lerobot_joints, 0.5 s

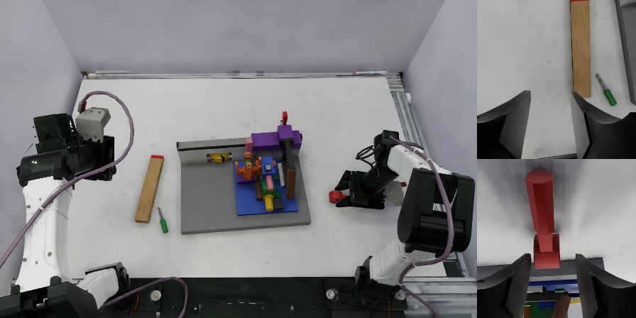R joints -10 94 53 -51 -12 85, 261 -283 38, 1 22 -98, -100 10 1, 47. L joints 13 63 63 -52 14 18, 267 338 205, 63 -10 -77, -17 -99 -1, 44. Camera -168 9 954, 52 0 -86, -1 -100 0
{"right_j1.pos": -10.2, "right_j2.pos": 94.3, "right_j3.pos": 53.1, "right_j4.pos": -50.9, "right_j5.pos": -12.4, "right_j6.pos": 84.5, "right_grip.pos": 53, "left_j1.pos": 12.6, "left_j2.pos": 63.2, "left_j3.pos": 63.0, "left_j4.pos": -52.1, "left_j5.pos": 14.0, "left_j6.pos": 18.3, "left_grip.pos": 49}

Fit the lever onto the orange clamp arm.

{"right_j1.pos": -9.5, "right_j2.pos": 97.1, "right_j3.pos": 52.0, "right_j4.pos": -46.6, "right_j5.pos": -12.3, "right_j6.pos": 84.6, "right_grip.pos": 53, "left_j1.pos": 12.6, "left_j2.pos": 63.2, "left_j3.pos": 63.0, "left_j4.pos": -52.1, "left_j5.pos": 14.0, "left_j6.pos": 18.3, "left_grip.pos": 50}
